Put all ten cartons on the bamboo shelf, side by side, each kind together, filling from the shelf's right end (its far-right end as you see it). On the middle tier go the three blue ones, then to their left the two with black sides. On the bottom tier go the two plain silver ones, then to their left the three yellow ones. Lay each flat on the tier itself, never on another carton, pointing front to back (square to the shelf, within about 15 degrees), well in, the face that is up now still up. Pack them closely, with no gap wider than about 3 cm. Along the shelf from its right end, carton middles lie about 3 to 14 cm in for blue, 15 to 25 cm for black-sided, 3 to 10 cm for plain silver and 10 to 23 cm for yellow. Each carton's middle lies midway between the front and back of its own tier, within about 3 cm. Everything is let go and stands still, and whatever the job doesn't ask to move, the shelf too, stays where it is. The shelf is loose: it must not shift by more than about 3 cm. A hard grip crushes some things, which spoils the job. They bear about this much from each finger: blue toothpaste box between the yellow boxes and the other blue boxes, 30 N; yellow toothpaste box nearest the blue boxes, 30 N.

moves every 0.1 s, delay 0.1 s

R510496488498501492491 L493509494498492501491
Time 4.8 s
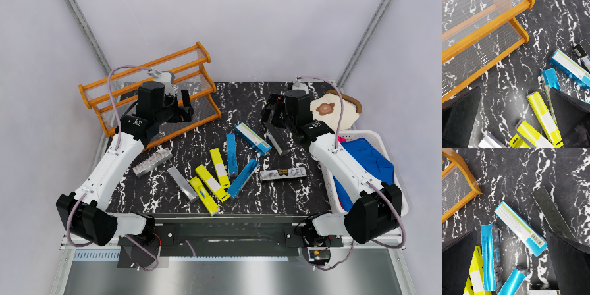C559 R543676391483551585594534498084 L460665389527548584596480481085

R521492476496503484491 L487519488497484502491
R533478460496504475485 L480534473494474505482
R540458448499503470491 L476540461494467506486
R539444449502501472494 L472542453494463508489
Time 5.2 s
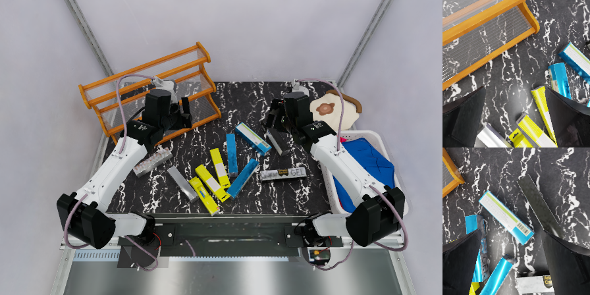C559 R547677384491558581598522495071 L459674384516554582598483492069

R539445453503499476500 L468544451495461508500
R533461467502500484500 L467547452494461510500
R526475477501499491500 L467549453494462511500
R515489488500499495500 L468544454495464510500
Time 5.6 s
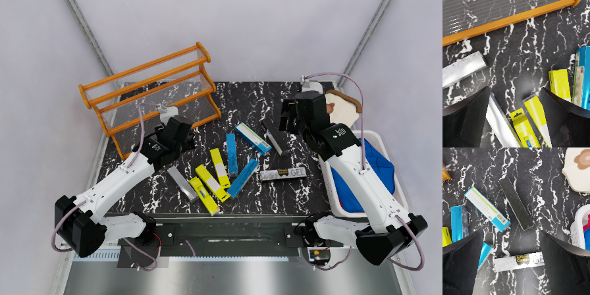C559 R555661372499554584600505497068 L456689369489562578598492520063

R507494495 L469542455495465510500
R503494499 L471538457496467508500
R502493500 L473533459497469507500
R502493500 L476531465498474505500
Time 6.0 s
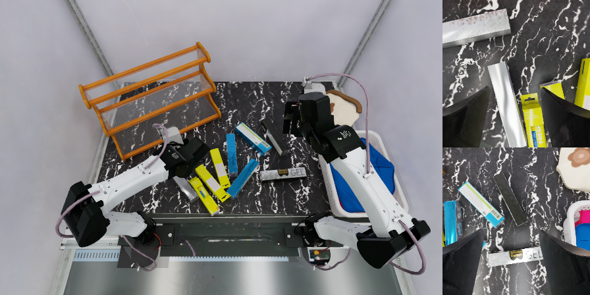C559 R557661371501556583600502498068 L453703356466567565589501546063

R502493500 L480531469498478504500
R502493500 L483526480500485504500
R502493500 L488522488500491504500
R502493500 L495510497502495501500
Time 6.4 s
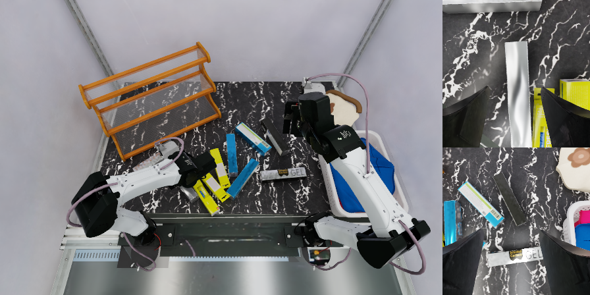C559 R557661371500556583600502498068 L450713347454569556579504561063

R502493500 L502501503503497498500
R502493500 L503496504503498498500
R501493500 L501496502
R501493500 L499496501
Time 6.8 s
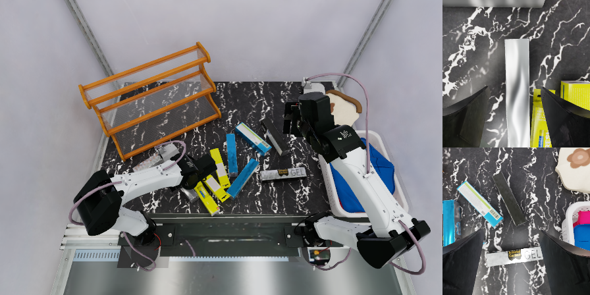C559 R557661371501556583600501499068 L451715347454569556578501563063

R501493500 L498496500
R501493500 L498496500
R501493500 L498496500
R501494499 L498496500
R501496499 L497496500
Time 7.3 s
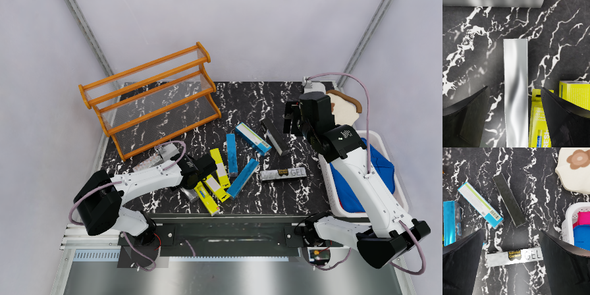C559 R557660371500555584600501499068 L451715348454569556578500563063

L497496500
L497496499
L497496499
L497496499
L497496500
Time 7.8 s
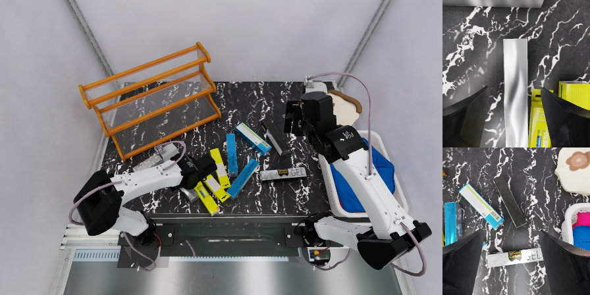C559 R558659370500554584600502499068 L451715348454569556577500563063

L496509501501499501500
L496523504501498501500
L495533503
L495538501
L495531502
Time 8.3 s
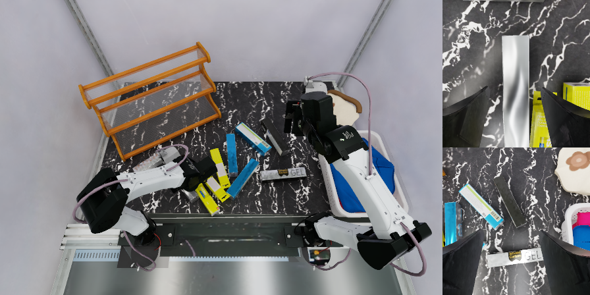C559 R558659370500554584600502499068 L451721347453569555577501563063

L496524502502499500500
L495518501501499501500
L493515500500499503500
L493510500500499503500
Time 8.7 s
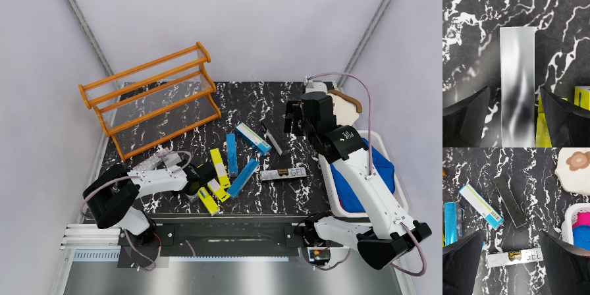C559 R558659370500554584600502499068 L450729347454569556577501563063

L493506500
L497501501501499501491
L501499502501500500491
L500499502500500500482
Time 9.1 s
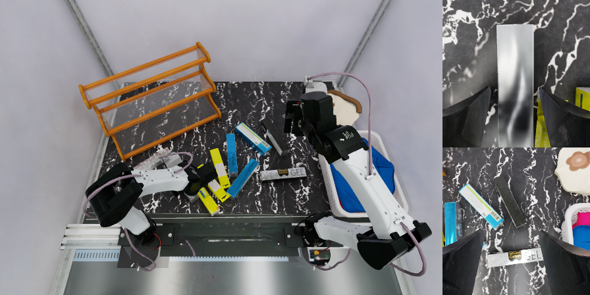C559 R558659370500554584600502499068 L451730348454569556577500564058

L500499501500500500482
L496486500500500503482
L491473498501500506482
L491462497500500506482
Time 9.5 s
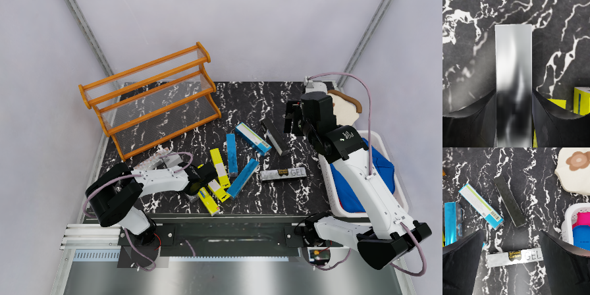C559 R558659370500554584600502499068 L451729348454569556577500564036

L492455496501500505482
L496451500501504505491
L500450503501507505491
L507458516502514503491
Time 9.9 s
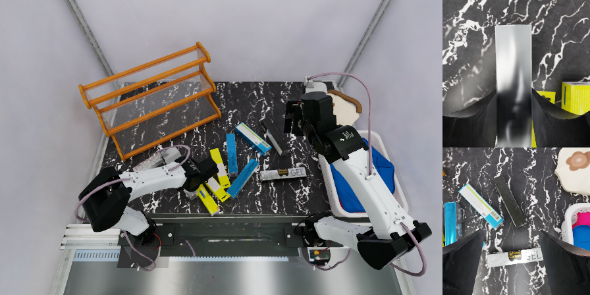C559 R558659370500554584600502499068 L452719348454569556578500563034

L514465528504520501490
L515478535504527501490
L517486541504531501490
L520489544504535501490
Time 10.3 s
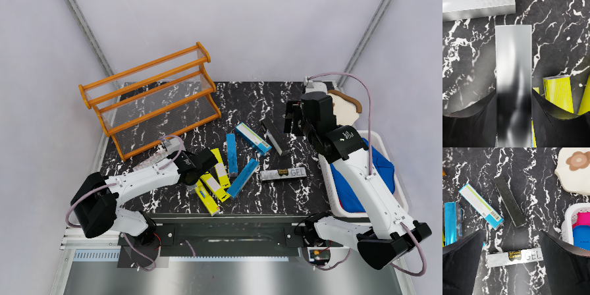C559 R558659370500554584600502499068 L456711354465569564587499549034

L524489545505538501490
L529487548506542500490
L533484551507544499490
L537477556511547498490
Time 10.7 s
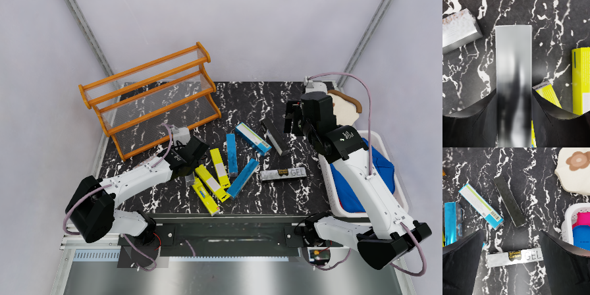C559 R558659370500554584600502499068 L460711365486570570598500520034

L540471561514549497490
L541476563514550498490
L542478564515551498490
L542485564516550497490
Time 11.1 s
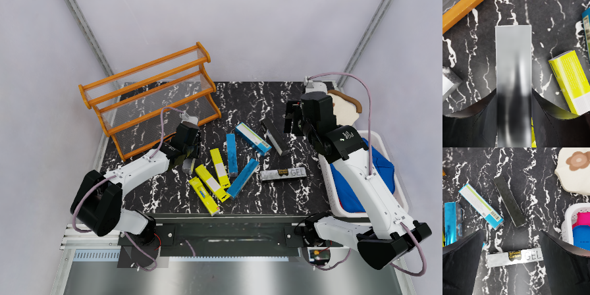C559 R558659370500554584600502499068 L466712378515570570598499480034

L542492561516548496490
L537499553515540496490
L534501547514533496490
L526503535513523495490
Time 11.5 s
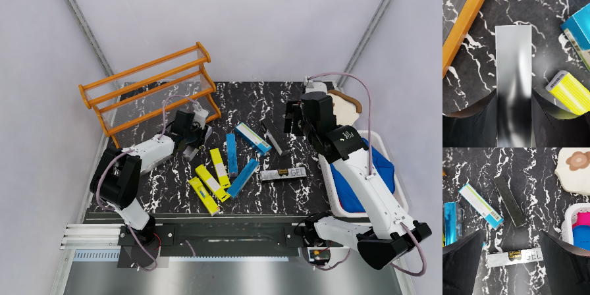C559 R558659370500554584600502499068 L474719392539570560584499446034

L519504528512516495490
L511504518510509495490
L506505512508506496490
L502506505505504497490
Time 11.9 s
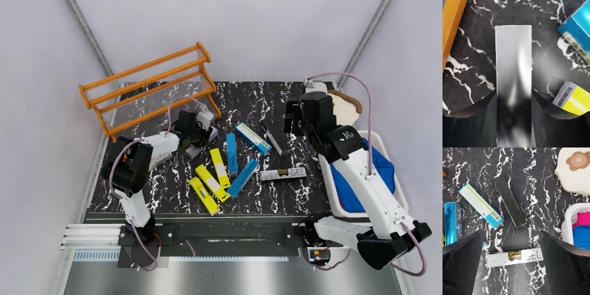C559 R558659370500554584600502499068 L477727396547569555576499435034

L499509500501503499490
L499504503501501500490
L499498506502500500490
L499498505
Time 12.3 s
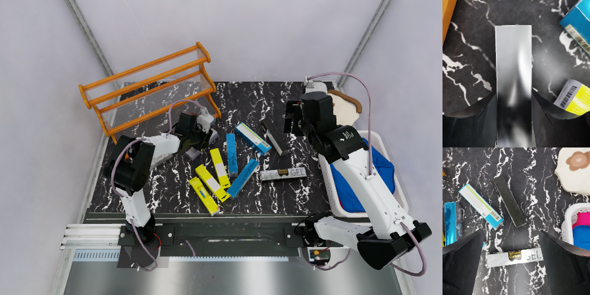C559 R558659370500554584600502499068 L477729395547570554576499435034

L499498506
L499498506
L499498505
L499498506
L499498505
L499498506
L499498505
L499498506
L499498506
L499498505
L499498505
L499498505
L499498506502500500515
L499498505502500500515
L499498505502500500513
L500497506
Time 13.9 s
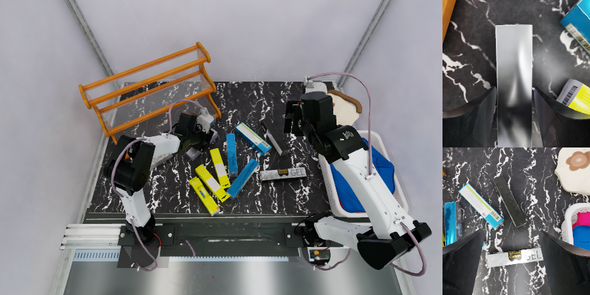C559 R558659370500554584600502499068 L477730395547570554576499435047

L500497505
L500497505
L500497505
L499490501
L499482497501501500500
L498474496
L498463497
L500450499506502496500
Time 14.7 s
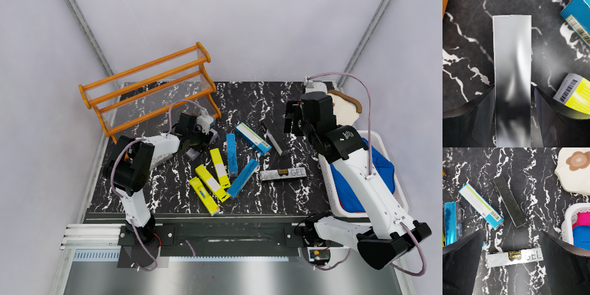C559 R558659370500554584600502499068 L476730393546573551576498435047

L502443499510504493500
L496448492517504487500
L490454485523505482500
L483467475524504480500
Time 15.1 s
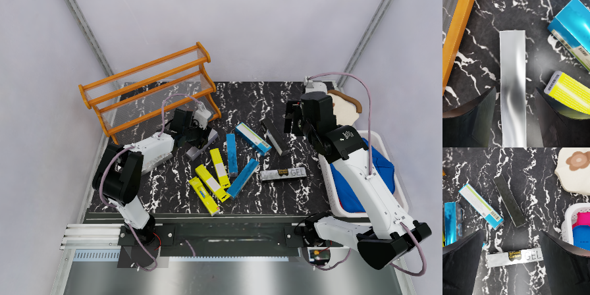C559 R558659370500554584600502499068 L475717391550565557575499434047

L483469475525504478500
L487467480524504481505
L488467483521503483505
L493480489515503488514
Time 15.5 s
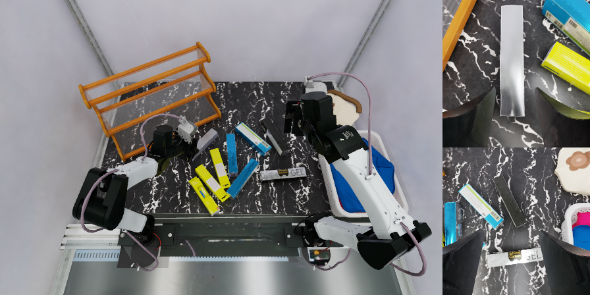C559 R558659370500554584600502499068 L466715381558549566576499435050

L497497493508502492511
L500502500505501497508
L500500504503500499500
L500495505504500499500
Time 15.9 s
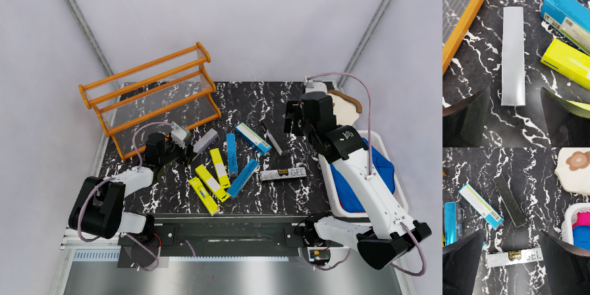C559 R558659370500554584600502499068 L464715378560541569576499435062

L500492505504500499500
L500492505504500499500
L500493505504500499500
L500493505504500499500
L500493505504500499500
L500493505504500499500
L500492505504500499500
L500493504503500499500
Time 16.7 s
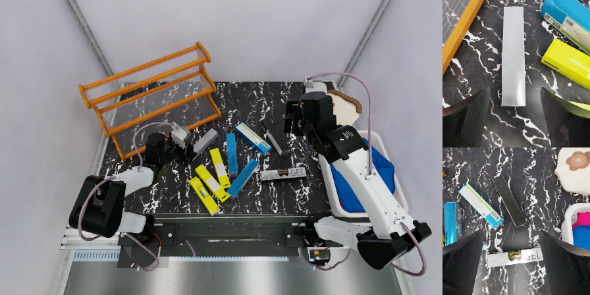C559 R558659370500554584600502499068 L464715378560541569576499435062

L500495503
L500496503
L500496503
L500496503
L500496503
L500496503
L500496502
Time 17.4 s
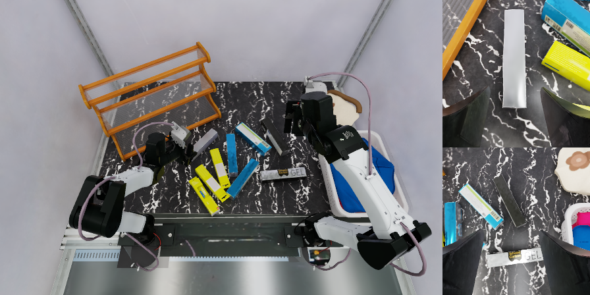C559 R558659370500554584600502499068 L464715379560540569576499435062

L500496502
L501497501
L501497501
L501497501
L501497501
L501498501
L501497501
L501498501
L501498501
L501498501
L501498501
L500498501
L502503502503500499500
L503508504505500498500
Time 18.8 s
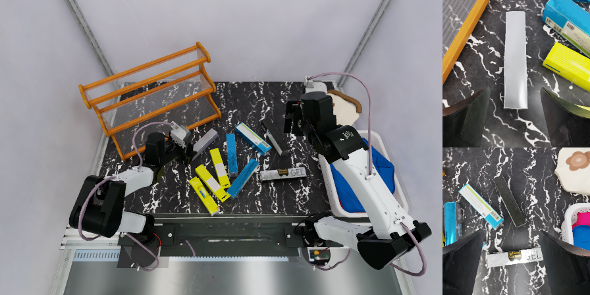C559 R558659370500554584600502499068 L464714379560539570576500435062

L503518503504500498500
L502528498
L501529495
L501524495500500499500
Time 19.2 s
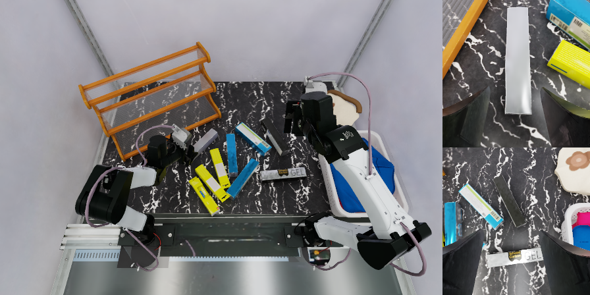C559 R558659370500554584600502499068 L464720381560538571576501435062

L501518496
L501514496
L501514494499500499500
L500515492498500500500
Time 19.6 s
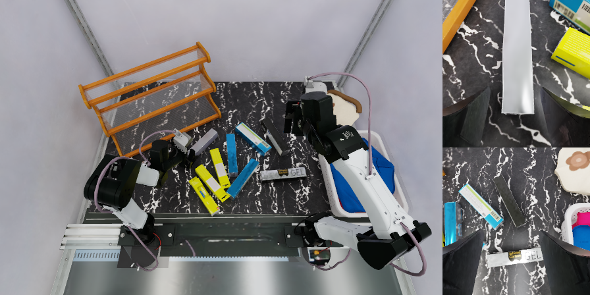C559 R558659370500554584600502499068 L464726381560537571576501435062

L500510492
L500508492
L500506494498500500491
L500504496498500500491
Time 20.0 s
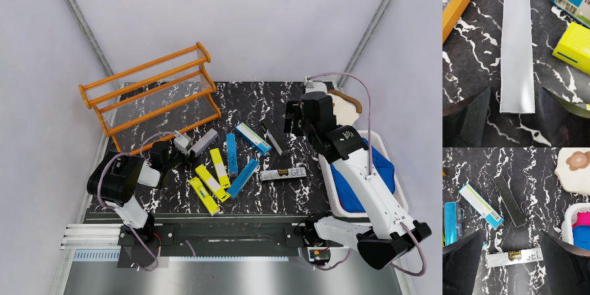C559 R558659370500554584600502499068 L464728381560537571576501435061

L500505495497500501482
L500505495497500501482
L501491499499500500482
L502476502502501499482
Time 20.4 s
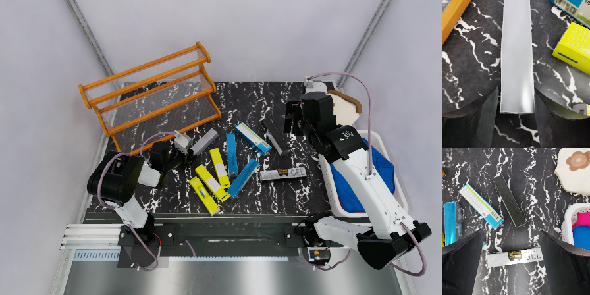C559 R558659370500554584600502499068 L464728381560537571576501435039

L501468500501500499482
L500462499501500499482
L498454501502498499491
L495451503502495499491
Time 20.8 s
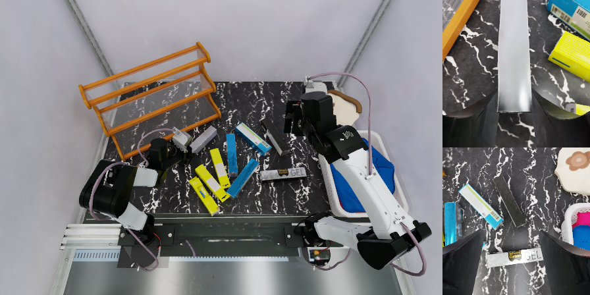C559 R558659370500554584600502499068 L464721380560537571576501435035

L499453507503487497491
L504456511504479495490
L514469513503470493490
L522476514503465491490
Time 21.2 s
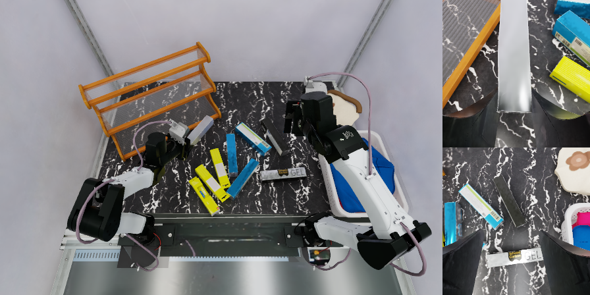C559 R558659370500554584600502499068 L464709382552535578583502444035

L521485513501459492490
L517492513499455494490
L513493512500451496490
L511494509500449498490
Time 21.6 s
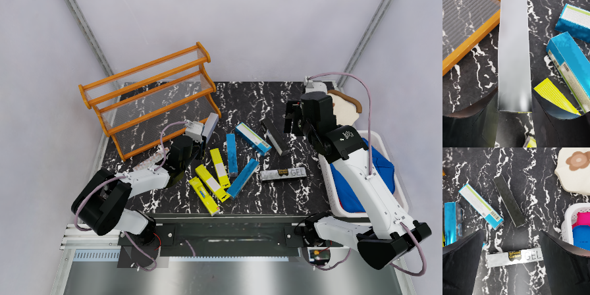C559 R558659370500554584600502499068 L476709383530537588595499468035

L512493506502449500490
L511493504503449502490
L508493501505454504490
L504493497505459506490
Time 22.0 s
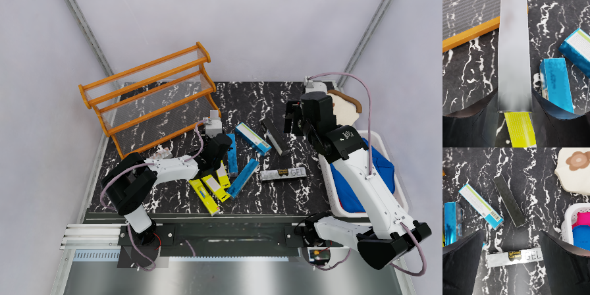C559 R558659370500554584600502499068 L489709386495539592600498506034

L498492495506465508490
L496491494506470509490
L494490496506476509490
L493489497506481510490
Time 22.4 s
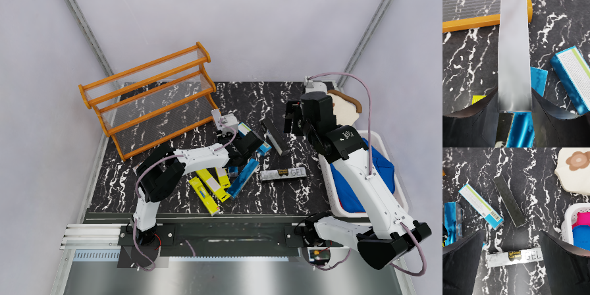C559 R558659370500554584600502499068 L499709388470539587594497534034

L487490503506486510490
L483489508506489510490
L484496503503493508490
L488501499501496506490
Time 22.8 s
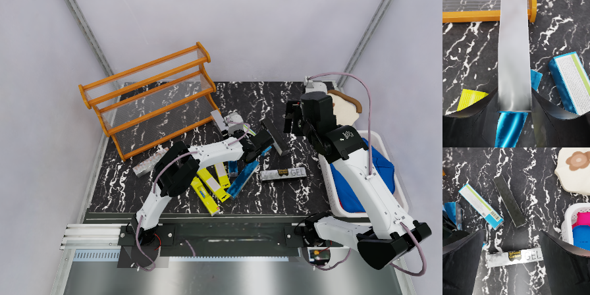C559 R558659370500554584600502499068 L501711389460539583590497544034

L489499497501498506490
L490496496501499506490
L490495496501499506490
L489495496501499506490
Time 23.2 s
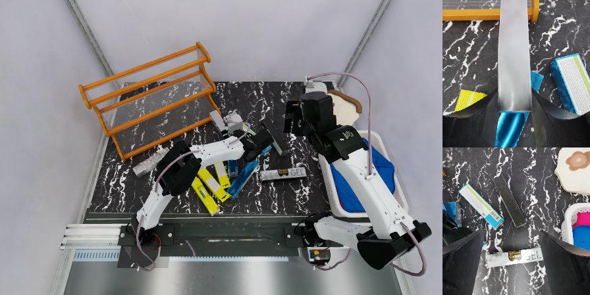C559 R558659370500554584600502499068 L501712390459540582589497546034

L489495496501499506490
L489495496501499507490
L489495496502498507490
L489494496502498507490
L489494496502498507490
L489494497502499507490
L489494497502499507490
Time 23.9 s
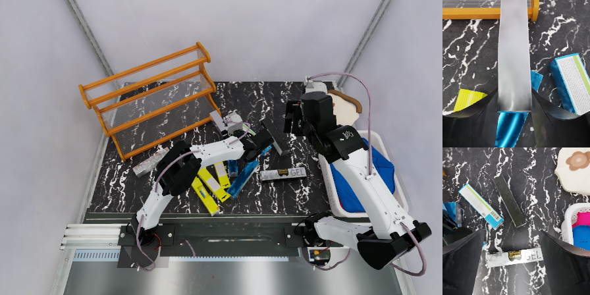C559 R558659370500554584600502499068 L501712390459540582589496546034

L489494497501499507490
L489494496501499507490
L486492509502499508490
L484489522502500510490
L476491539502500509490
L470494551503499508490
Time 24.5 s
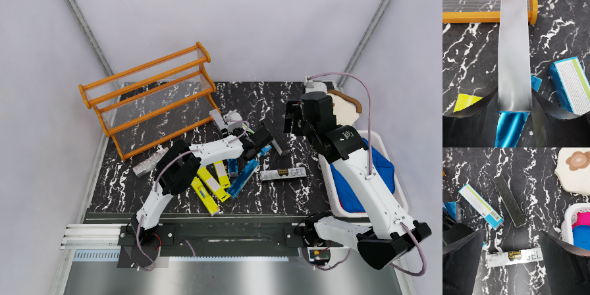C559 R558659370500554584600502499068 L500711393459539583589497545034

L465501557502500508490
L464509557501500508490
L468506559502501507490
L472502562503502505490
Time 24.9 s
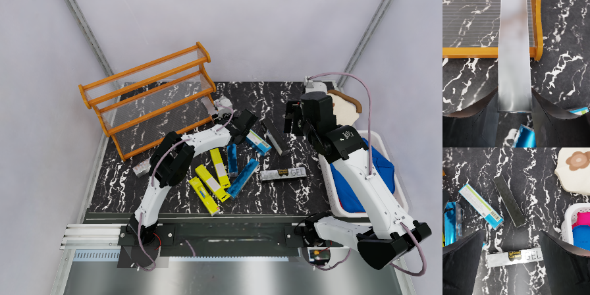C559 R558659370500554584600502499068 L489712411457537582588497548034

L475500557503502504490
L478496554504501502490
L487496543504500501490
L494500533503500500490
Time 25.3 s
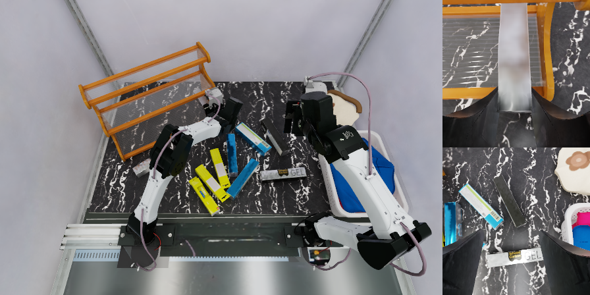C559 R558659370500554584600502499068 L480717428455536582588500548034

L500504520
L502506511
L501509503498501502490
L500510499497501502490
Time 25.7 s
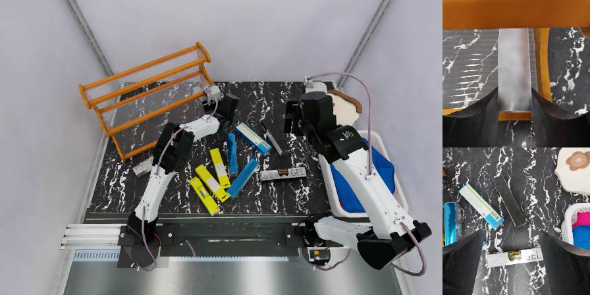C559 R558659370500554584600502499068 L479721435456537582588500547034

L502504499
L503504498499501500490
L503504498
L503504498
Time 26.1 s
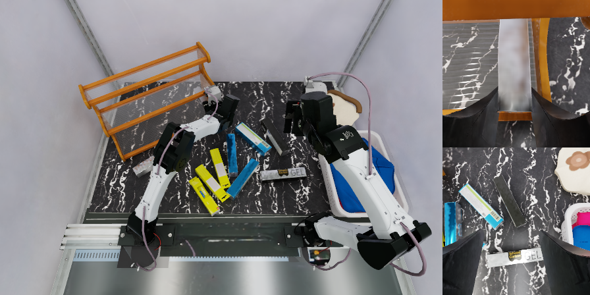C559 R558659370500554584600502499068 L479722435457537582588500547034

L503504498
L503504498
L503504497
L503504498
L502504498
L502504498
L502504498
L502504497
L502504498
L502504498
L502504498
L502504498499501500514
L502504498499501500508
L502504498499501500506
